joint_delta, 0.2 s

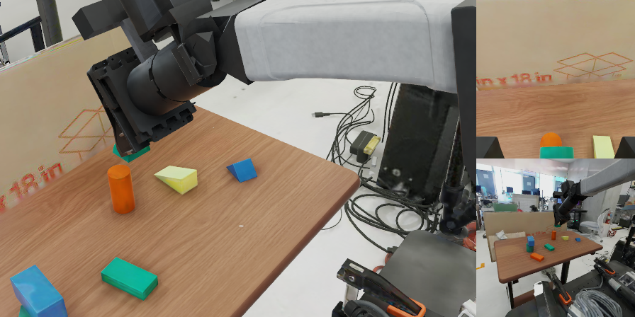R joints -2 135 117 -22 0 0, 617 -25 115, 77 -4 -63, -5 -100 0, 30. Camera 162 346 526, 50 -62 -60, -78 -62 0

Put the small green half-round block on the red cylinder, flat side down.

R505518518477503504470
